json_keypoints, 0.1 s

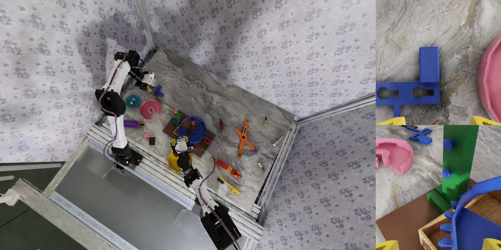R 235 52 120, 65 69 -33, 73 -69 0, 49. L 435 384 99, 7 -50 -86, -98 -20 3, 37. Camera 168 -44 942, 20 11 -97, 50 -87 0
{"right": {"points": [157.2, -30.6, 159.6, 209.8, 75.5, 120.0, 260.1, 27.9, 119.9]}, "left": {"points": [426.5, 444.3, 202.8, 407.4, 378.3, 100.4, 463.2, 389.8, 98.4]}}

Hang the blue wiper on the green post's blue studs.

{"right": {"points": [157.2, -30.6, 159.8, 209.8, 75.5, 120.3, 260.3, 27.7, 120.2]}, "left": {"points": [434.7, 428.0, 175.8, 417.4, 362.8, 72.4, 473.9, 375.1, 71.4]}}
